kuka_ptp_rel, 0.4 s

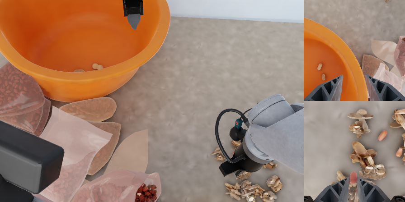R joints 14 -48 -56 -94 89 39 12, 386 -224 48, 0 9 -100, 78 -63 -6, 8. L joints -50 -88 68 -72 -96 47 -62, 470 90 353, 0 0 -100, -87 -49 0, 28. Camera 1 -166 856, 51 23 -83, 41 -91 0

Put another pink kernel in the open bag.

R: PTP_REL {A1 -1.31, A2 2.69, A3 3.81, A4 -18.68, A5 -0.74, A6 -10.40, A7 -3.70}
R: GRIP(0.8)
L: GRIP(29.0)
